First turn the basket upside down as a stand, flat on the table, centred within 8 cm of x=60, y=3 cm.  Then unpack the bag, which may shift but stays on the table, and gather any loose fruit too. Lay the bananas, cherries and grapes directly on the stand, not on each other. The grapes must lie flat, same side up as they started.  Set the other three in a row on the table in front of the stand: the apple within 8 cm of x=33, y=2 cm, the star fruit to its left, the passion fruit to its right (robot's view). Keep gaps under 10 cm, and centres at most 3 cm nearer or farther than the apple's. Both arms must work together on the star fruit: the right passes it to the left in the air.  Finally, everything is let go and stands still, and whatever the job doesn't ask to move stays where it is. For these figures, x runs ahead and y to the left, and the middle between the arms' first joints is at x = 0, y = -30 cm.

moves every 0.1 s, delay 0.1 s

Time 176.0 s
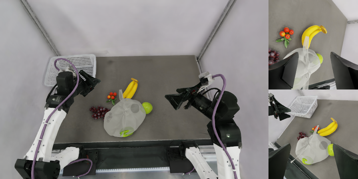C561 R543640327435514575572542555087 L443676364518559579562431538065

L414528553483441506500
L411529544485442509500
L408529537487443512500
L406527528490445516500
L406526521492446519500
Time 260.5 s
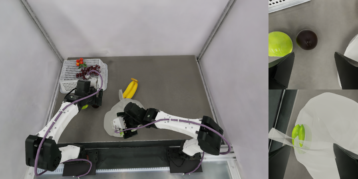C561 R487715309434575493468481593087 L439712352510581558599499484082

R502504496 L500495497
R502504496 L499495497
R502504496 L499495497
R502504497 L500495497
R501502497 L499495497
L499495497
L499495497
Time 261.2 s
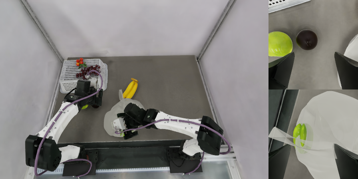C561 R488716309435575492467482593087 L439712352510581558599499484082

L499495497
L499495497
L499495498
L500496499
L500498500
L500498501
L500498502
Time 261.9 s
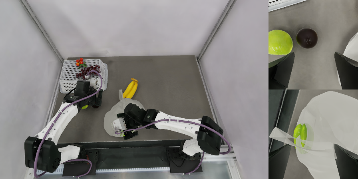C561 R488716308435575492467482593087 L439712351510581558599499485082

L500498502
L500498502
L500498502
L500498502
L500498502
L501498501
L501498501
L501498501
R500504500499501499500 L501498501
R500509500497503498500 L501498501
R501522499493506495500 L501498501
R502534498489509492500 L501498501
R504548496486511488500 L501498501
R507555496484512486500 L501498501
R508551497487510486500 L501498501
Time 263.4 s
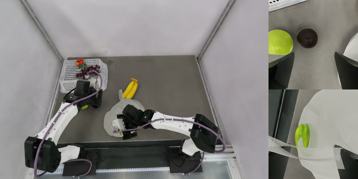C561 R488724308440579489471490595087 L439712351510581558599499485082

R508544499489508488500 L501498501
R507532501492506491500 L501499501
R506524502494505493500
R504515502496504495500
R503511502497504496500
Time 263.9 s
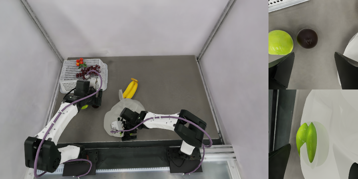C561 R490738306450585484475503597087 L439711351510581558599499485082

R503508503497504497460
R503507504497504497460
R503506504497504497460
R503507503497503497460
R503506503498503498460
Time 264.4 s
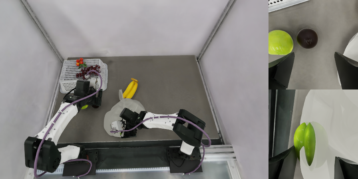C561 R490738306450585484476503597054 L439711351510581558599499485082

R503506503498503498460
R503506504498503498460
R502502503498503499490 L506500506501499495505
R502499503499502499490 L511500511502497489505
R498486502501501503490 L526497524505493474500
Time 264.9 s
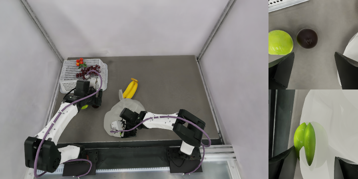C561 R490738306450585485476503597054 L440711352512580558599497485086

R495473503503501507490 L537496536507490462500
R491455506504505514490 L547489544506489446500
R487442510504509519490 L554485546504490435500
R483441518498519522490 L553476535500496430500
R479444526492528525490 L550466526498502428500
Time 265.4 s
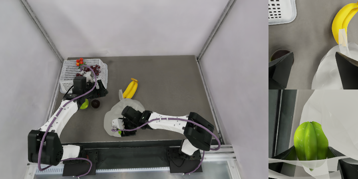C561 R487726307438578491479495598054 L451707365538563568588452495086

R477456537480538526490 L540458508495511431500
R476462545472544529490 L531453494494517435500
R476465551464545532490 L521458477490524444500
R475465553460545535490 L514463465489529452500
R478464554457541538490 L515473462489530465500
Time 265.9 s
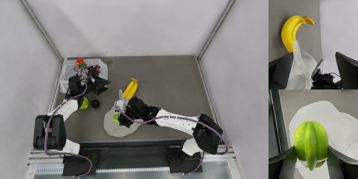C561 R481711321418556510523516596054 L461695370576521562530405496086

R481465555456539540490 L516483463490528474500
R488463555455534542490 L521492472492521485500
R494458556456531544490 L525499481494515491500
R502457556456527546490 L523504488495509495500
R508458555457524548490 L520507494496506497500
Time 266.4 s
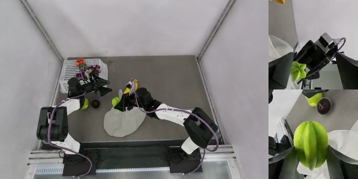C561 R477702341410530531543572555054 L467687363591502541502400500086

R513465548460519545490 L511508498497503498500
R516470543464515542490 L504508500
R514475532472510533490 L502506501
R512478524480506527490 L502506501
R508483514488503518490 L502507501
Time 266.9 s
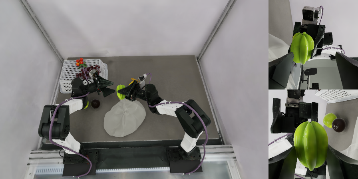C561 R481695358411509546514599507054 L471687362593500537500400501086

R505489508494501512490 L501507501
R503495505497500507490 L501507501
R503498505498500504490 L502507501
R503501506 L502507501
R503502506 L501507501
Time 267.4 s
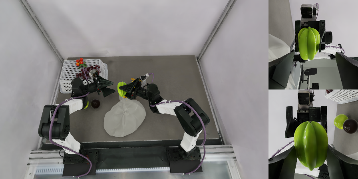C561 R482691359411502546502600500054 L471687362593500537500400501086

R503502506 L501507501
R503503506 L502507501
R503503506 L502507501
R503502506 L502507501
R503503506 L502507501
R504503506 L501507501
R504502506 L501507500
R503502506 L501505500
R503503506 L501503499
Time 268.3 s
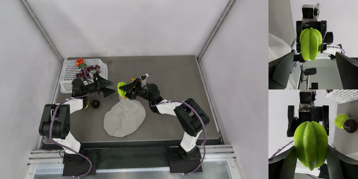C561 R482691359411502546502600499054 L471688363593500537500400502086

R503503506 L501503499
R504503506 L501503499
R503502506 L501503499
R503503506 L501503499
R503503506 L500503499
R503503506 L500503500
R503502506 L500503500
R503502506 L500503500
R503502505 L500503500
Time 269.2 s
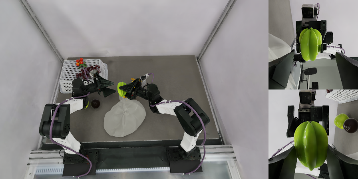C561 R482691359411502546502600499054 L471688362593500537500400502086

R502501504 L500502500
R502501505 L500502500
R502501505
R502501505
R502501505 L502503500
R502501505 L505504499498499501500
R502501504 L512505501
R502499503 L517505502
R502499503 L523506505
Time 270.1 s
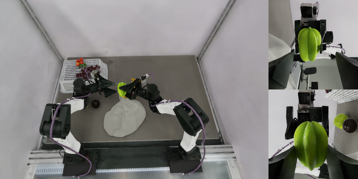C561 R482692359411502546502600498054 L474688362593501536500400502086

R502499503 L527507509
R502499503 L527505512
R502499503 L525501514500497501500
R502499503 L518498514501497501500
R502499503 L512497512501497501500
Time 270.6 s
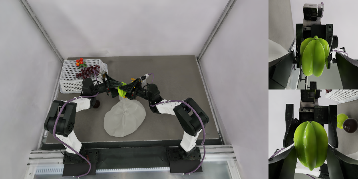C561 R482691359411502546502600498054 L485691364594502535500400504086

R502499503 L506499510500497501500
R502499503 L503500508
R501500503 L501500506500498501460
R501500502 L501499505501499500460
L500498504501499500460
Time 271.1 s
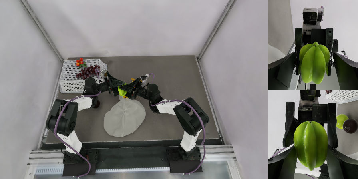C561 R482691360411502546501600498053 L487691366593502538501400505067

L501498502500501500460
L501498501500501500460
L501498501500501500460
L501498501500501500460
L501498501
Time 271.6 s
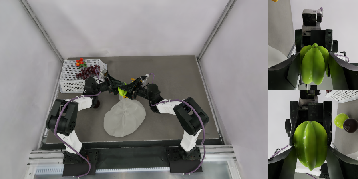C561 R482691360411502546501600498053 L487691366592502538501400504054

L501498501
L501498501
L500498501
hold
hold
hold
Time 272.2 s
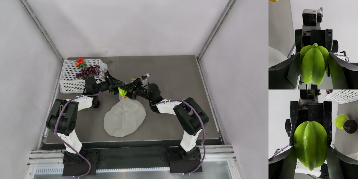C561 R483691360411501546500600498053 L487691367593502538501400504054

hold
R499500500501500500534
R499500500500500500534
R500500500500500499532
R502500499
R509499496 L499500498
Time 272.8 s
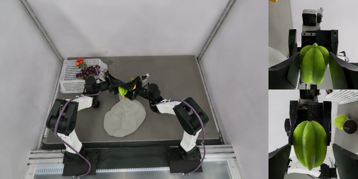C561 R483691360411501546501600499086 L487691367593502538501400504054

R517498492 L498500498
R530497487500501499500 L490499499502498501490
R542491483502502500500 L482498500503497502490
R552479489508506498500 L469496509507491505490
R557474497512510495500 L456493518512485509490
